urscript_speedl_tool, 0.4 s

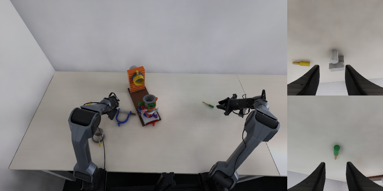R 479 874 530, -53 75 39, -58 1 -82, 28. L -303 873 480, -64 75 17, -30 -4 -95, 34. Camera 929, 0 82 57, 100 0 0

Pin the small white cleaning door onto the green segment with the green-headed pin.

speedl(in_tool([0.000, 0.001, 0.000, 0.00, 0.00, 0.01]), a=5) # right
rq_move(182) # right
speedl(in_tool([0.000, 0.000, 0.000, 0.00, 0.00, 0.00]), a=5) # left
rq_move(167) # left
